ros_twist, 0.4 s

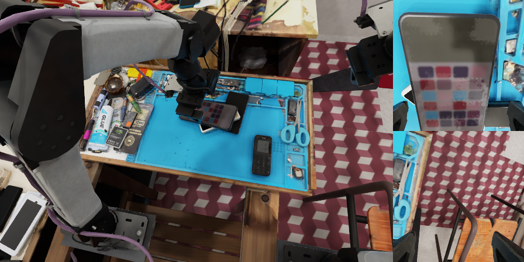R 356 -263 213, 24 -21 -95, 26 -93 27, 68. L 336 68 54, -2 -21 -98, 98 -20 2, 88. Camera 51 -2 560, 37 14 -92, 17 -98 -8

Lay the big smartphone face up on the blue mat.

right_twist: {linear: {x: 0.000, y: 0.000, z: 0.000}, angular: {x: 0.00, y: 0.00, z: 0.00}}
right_gripper: {position: 0.069}
left_twist: {linear: {x: -0.001, y: -0.001, z: -0.001}, angular: {x: 0.00, y: 0.00, z: 0.00}}
left_gripper: {position: 0.089}
